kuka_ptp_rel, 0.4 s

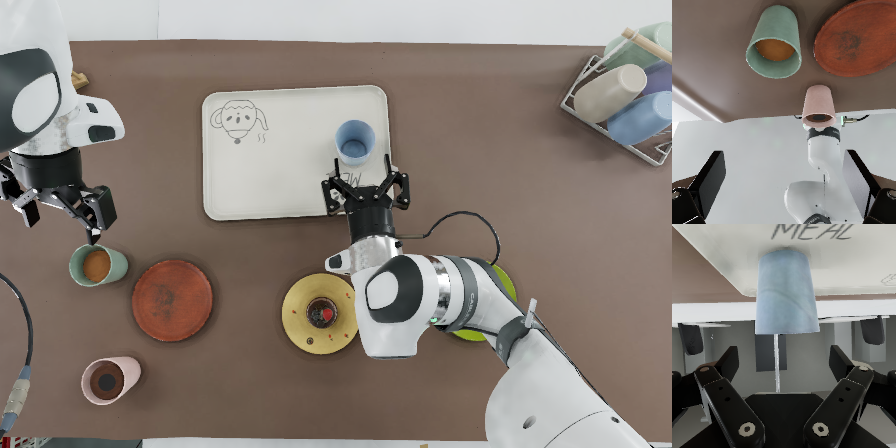R joints 33 24 0 -115 -135 141 -26, 656 -51 107, 95 10 -30, -10 99 4, 87. L joints -9 28 -4 -72 12 59 7, 508 391 231, -62 25 -74, -29 -95 -8, 88. Camera 443 -1 862, 12 -1 -99, 0 -100 1

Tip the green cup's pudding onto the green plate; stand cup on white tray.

R: PTP_REL {A1 -2.62, A2 -6.99, A3 -2.38, A4 -0.42, A5 6.95, A6 10.28, A7 -10.16}
R: GRIP(87.3)
L: PTP_REL {A1 -2.49, A2 10.24, A3 0.09, A4 2.76, A5 7.39, A6 -4.46, A7 6.79}
L: GRIP(87.6)
